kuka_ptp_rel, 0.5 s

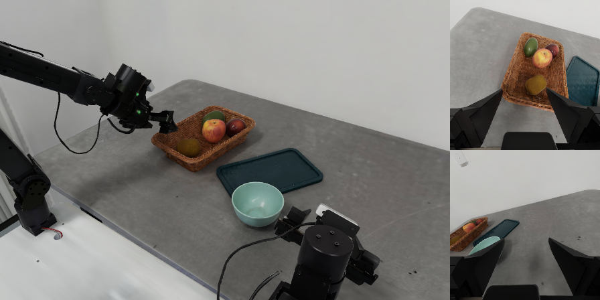R joints -3 1 0 -12 -11 14, 240 -288 125, 96 12 -26, 5 -96 -26, 87. L joints -17 74 40 -9 -7 -22, 351 224 118, 71 -6 -70, 7 -98 16, 87. Camera -199 -345 585, 68 45 -58, 54 -84 -1

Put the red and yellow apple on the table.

L: PTP_REL {A1 -1.94, A2 21.94, A3 30.31, A4 -21.97, A5 -0.04, A6 0.98}
